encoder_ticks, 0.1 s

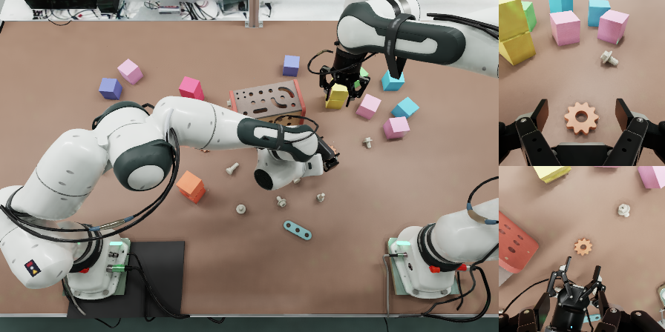R joints 2 9 28 -111 6 101 58, 418 -243 252, -35 -1 -94, -46 -87 18, 60. L joints -51 57 -20 -81 140 156 -135, 344 -257 69, 51 -70 -50, -80 -60 4, 80. Camera -87 27 1040, 35 0 -94, 0 -100 0
2069,2153,2369,787,2120,3202,2705,60,1462,2695,1823,1131,3646,3827,516,80

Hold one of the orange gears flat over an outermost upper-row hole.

2069,2153,2369,787,2120,3202,2705,60,1450,2738,1828,1181,3669,3819,528,80
